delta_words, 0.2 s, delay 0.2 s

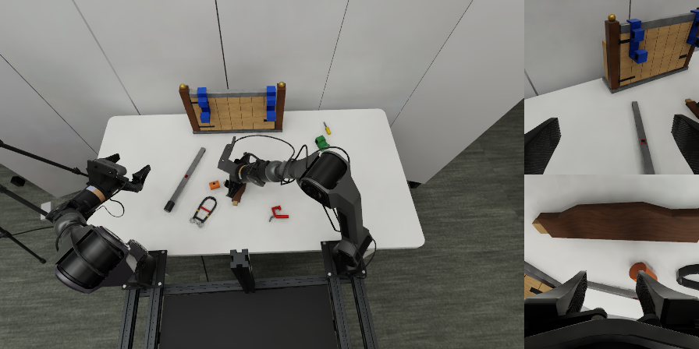R -118 881 467, -49 79 38, -36 21 -91, 54. L -389 705 415, 34 34 88, 93 1 -37, 100. Camera 936, 0 88 47, 100 0 0

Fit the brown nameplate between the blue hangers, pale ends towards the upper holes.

R left 21 down 5 near 34 tipaway 6 ccw 29 tipright 21 open 1 L right 0 tipaway 0
